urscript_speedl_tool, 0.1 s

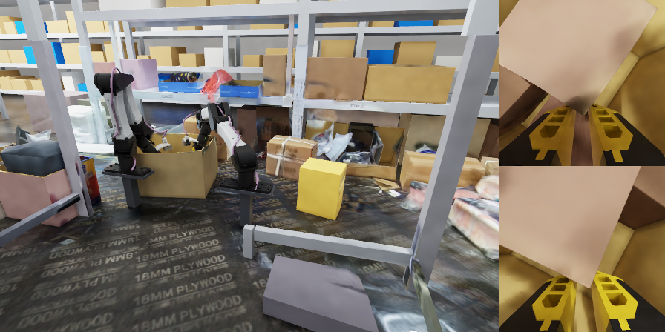R -289 528 1396, -37 91 -17, -41 0 91, 17. L -437 530 1279, 46 86 24, 55 -6 -84, 16. Camera 665, 0 38 92, 100 0 0

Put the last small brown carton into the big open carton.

speedl(in_tool([-0.073, 0.002, 0.012, -0.02, -0.19, 0.06]), a=5) # right
rq_move(211) # right
speedl(in_tool([-0.066, 0.037, -0.002, -0.06, -0.25, -0.11]), a=5) # left
rq_move(200) # left
